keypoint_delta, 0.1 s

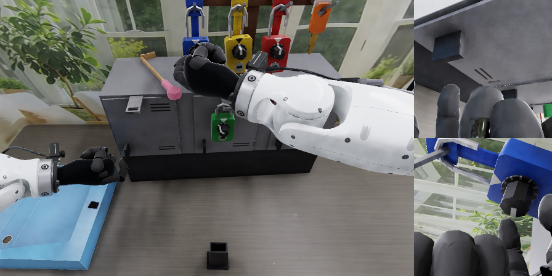R -22 229 474, -9 14 99, 94 35 4, 31, tips -36 -134 198, -24 -164 196, -16 -120 109, -5 -119 103, 9 -115 89. L -255 498 428, -6 50 86, 100 0 7, 31, tips -36 152 179, -20 182 176, -9 140 101, 4 137 77, 16 137 66. Camera 697, 0 69 73, 100 0 0

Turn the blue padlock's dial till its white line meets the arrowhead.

R501495500493514498508478504t501500500i500501500r500500500l500500500 L500500500495500500504500501t500500500i500500500l500500500
